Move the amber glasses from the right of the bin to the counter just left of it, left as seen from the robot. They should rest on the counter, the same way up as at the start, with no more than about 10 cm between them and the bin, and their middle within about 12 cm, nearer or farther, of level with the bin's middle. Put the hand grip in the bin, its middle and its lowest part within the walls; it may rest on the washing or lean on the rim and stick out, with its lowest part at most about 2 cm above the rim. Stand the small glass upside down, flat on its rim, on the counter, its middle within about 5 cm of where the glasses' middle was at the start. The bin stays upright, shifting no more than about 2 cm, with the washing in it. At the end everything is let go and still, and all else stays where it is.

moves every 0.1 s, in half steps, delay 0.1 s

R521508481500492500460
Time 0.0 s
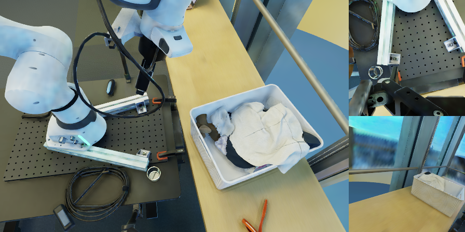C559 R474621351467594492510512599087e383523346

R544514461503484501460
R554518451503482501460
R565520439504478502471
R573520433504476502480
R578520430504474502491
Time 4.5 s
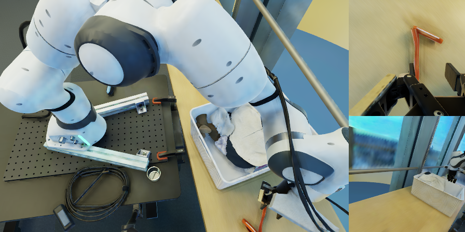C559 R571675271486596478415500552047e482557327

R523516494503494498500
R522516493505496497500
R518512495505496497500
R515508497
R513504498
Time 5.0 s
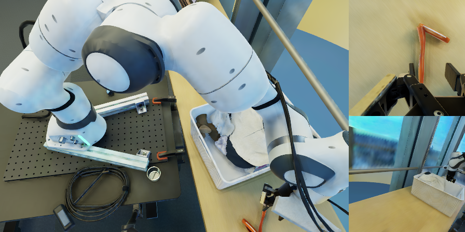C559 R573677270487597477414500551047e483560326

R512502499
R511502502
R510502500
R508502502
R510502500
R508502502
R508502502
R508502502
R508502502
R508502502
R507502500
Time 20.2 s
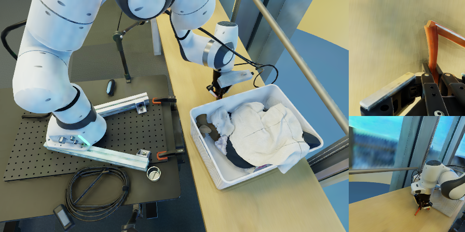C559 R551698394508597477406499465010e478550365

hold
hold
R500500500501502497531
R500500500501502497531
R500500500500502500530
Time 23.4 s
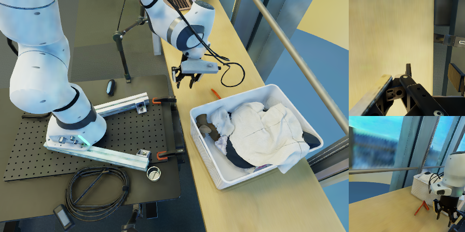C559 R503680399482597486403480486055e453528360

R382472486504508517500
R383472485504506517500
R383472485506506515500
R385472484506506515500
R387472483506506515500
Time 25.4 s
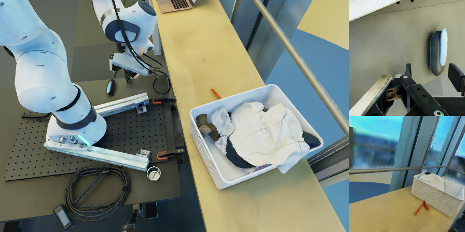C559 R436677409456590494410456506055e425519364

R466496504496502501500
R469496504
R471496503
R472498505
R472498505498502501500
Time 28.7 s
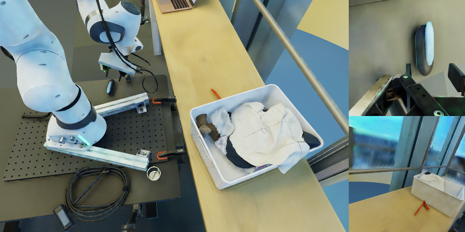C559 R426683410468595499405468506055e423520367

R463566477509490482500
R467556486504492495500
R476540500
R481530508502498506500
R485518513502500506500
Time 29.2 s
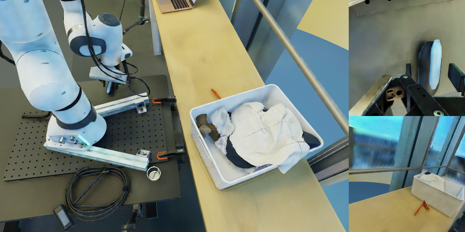C559 R422690406476597499403476502055e428522373

R490512517502500506500
R491508518502500506500
R492506517502498506500
R494506516502498506500
R493508514502498506500
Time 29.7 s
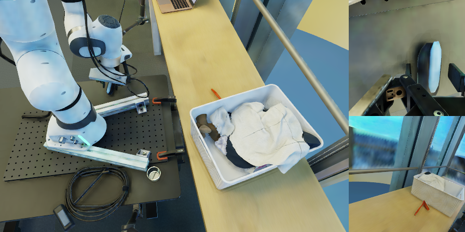C559 R422691406475597500403475502055e432523374

R493508514502498506500
R493508514502498506500
R493508514502498506500
R493508514502498506500
R492506513502500506460
R494506509501500504460
R496504505499500503460
R498502501501500502460
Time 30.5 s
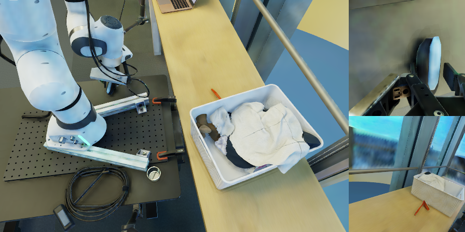C559 R421692408473596500404473502033e434524375

R497500499500498500467
R497500499500498500468e494500502
R497500499500500500468
hold
hold
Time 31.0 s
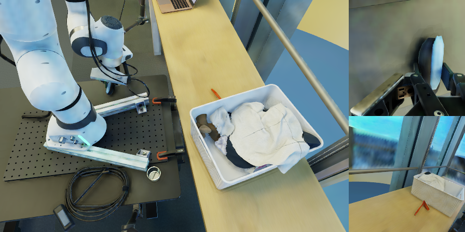C559 R421692408473596500404473502033e434524375

hold
hold
R514470493493500514490
R532440486485500527490
R549418479479500536490
R566404477478502535490
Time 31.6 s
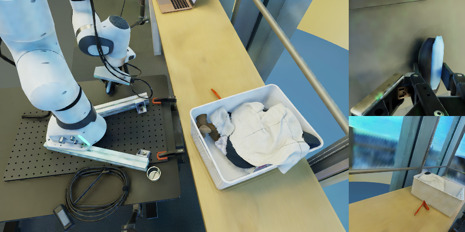C559 R423688407461592496408461501033e432523372

R561410476479504529490
R548424475480504523490
R524450479484504516490
R508468483488502508490
R495480486491502504490
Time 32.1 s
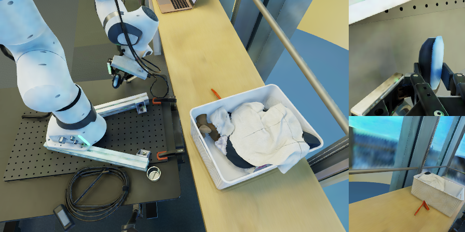C559 R433678405448585490415448505033e429520365

R493484486491500501490
R494484487491500501490
R495484489491500501490
R495484489491502501490
R496484491493502500490
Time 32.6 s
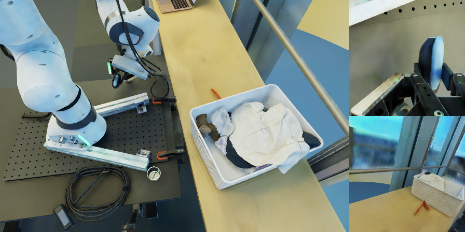C559 R433678405447584490415448505033e429520364

R496484491493502500490
R496484491493502500490
R496484491493502500490
R496484491493502500490
R496484491493502500490
R499486491493502500490
R500488493
R501494494
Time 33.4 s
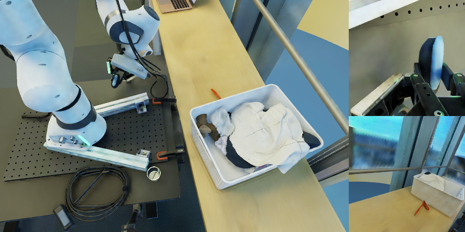C559 R432676404447584488415447507033e428519364

R501496497
hold
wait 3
R523490480499498496490
R545480462499498491490
R553476457499500491490
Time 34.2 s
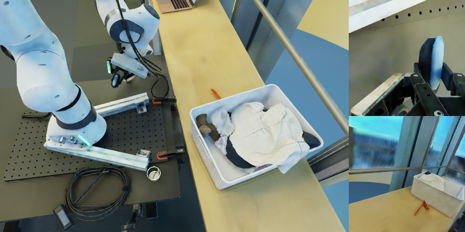C559 R434675402448584486415448507033e426519363

R562470446500500490490
R565468439500500490490
R566468433500498490490
R568468432502496489490
R568468432502496489490
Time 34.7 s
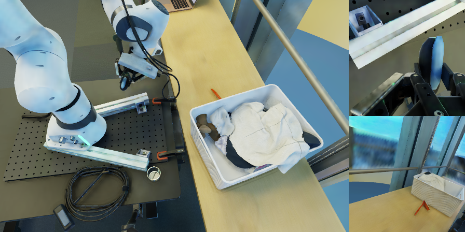C559 R449668392454587485411455510033e419517358

R566468433504496488490
R566468433505496489490
R565468436505494489490
R565470436503494491490
R565470439503494491490
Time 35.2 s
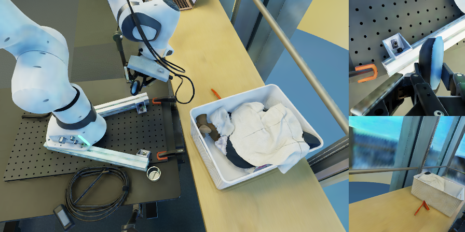C559 R461663381460590484408461510033e413517355

R569468441504494492490
R569468446506494491490
R573466448506494491490
R573468448506494491490
R573468448504494492490
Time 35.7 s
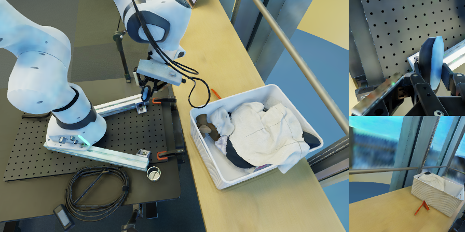C559 R475656369467593483406469511033e410517353

R573468448504494492490
R575468447504494492490
R574470449504494492490
R576470448504494492490
R576472448504492492490
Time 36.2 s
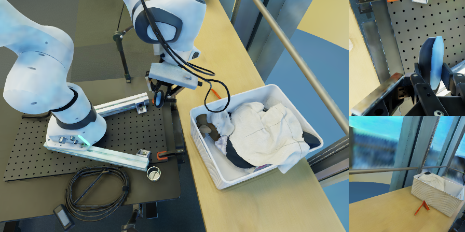C559 R487650359473595482404475511033e410517352

R574474449505492494490
R580480451504492495490
R585486454504494495490
R584494460503494498490
R590508465502496499490
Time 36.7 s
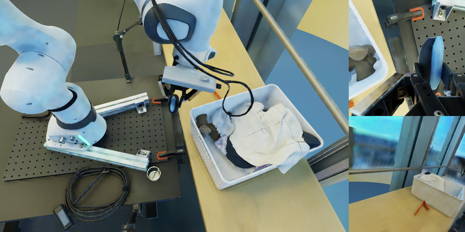C559 R500644348480596481402482511033e413517351

R597518468500496500490
R599524471
R605534477500498500490
R610542481498500501490
R611548482497502499490
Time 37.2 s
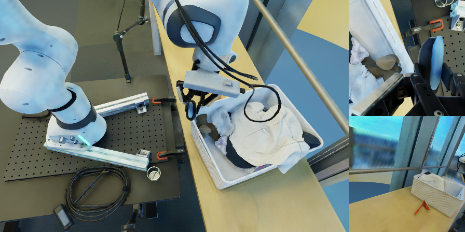C559 R515643341481596477402484512033e425518350

R614552486497504499490
R615554485496504501490
R615554485496504501490
R613558481496504501490
R609562479496504501490
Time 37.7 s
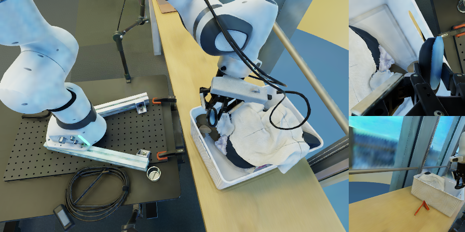C559 R534647336483595473402487516033e443522346

R601564478
R585576469497504502490
R571588462498502501490
R555588463
R534596460503500498490
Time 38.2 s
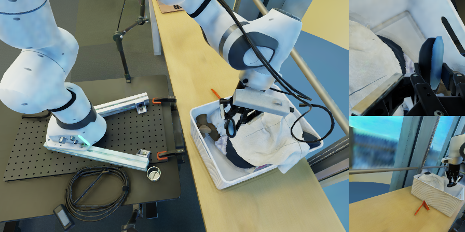C559 R546654330482594470403487519033e456528344

R520604458504500495490
R506606455505498494490
R493610454507498493490
R481614457508496494490
R473612460508496494490
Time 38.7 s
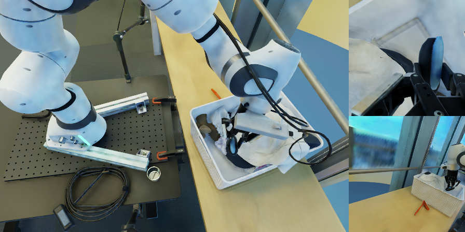C559 R546669318484595472403490521033e463533340

R479588476508496494490
R484584487507494496490
R487578495505494497490
R490570500505494497490
R489568502506494498490
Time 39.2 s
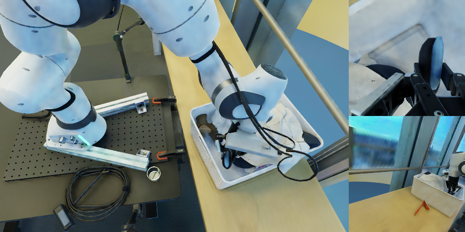C559 R544678314486595473403491520033e466536337

R491566501504496499490
R492556503503496498490
R495554503503496498490
R495552503503496498490
R496548505
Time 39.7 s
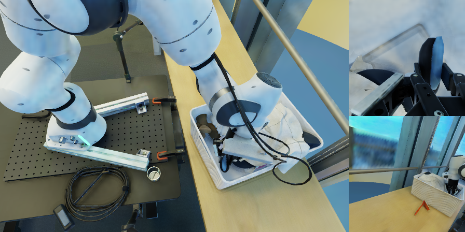C559 R543683313485595473402491520033e469538336

R496548505
R496550505
R496550505
R496550505
R496550505
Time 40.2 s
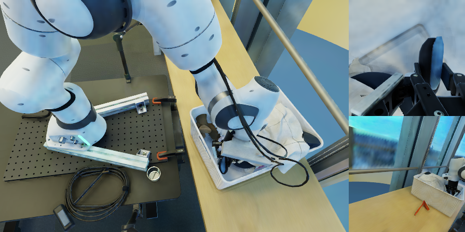C559 R542686312485595473402490520033e470539336

R497544507
R499540506
R500536507
R500534507
R500534507
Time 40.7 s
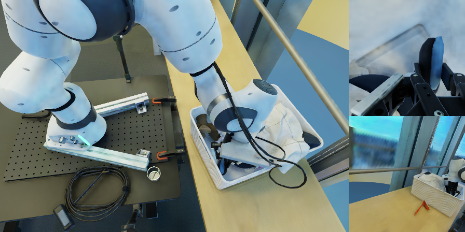C559 R542687312485595473402491520033e471540335

R500534507
R498530508
R497522507
R499510506
hold
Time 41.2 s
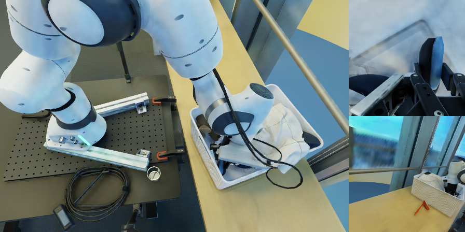C559 R542692313486596474402491519033e472542335

R501496502
R501496502
R500496500
R500496500
R500496500
R500496500
R500496500
R500496500
R500496500
R500496500500500500514
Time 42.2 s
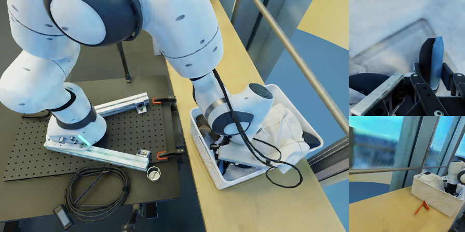C559 R542692313487596474402491518033e473542336

R500496500500500500512
R498496501500500500512
R498498501500500500506
R496500501
R494502502
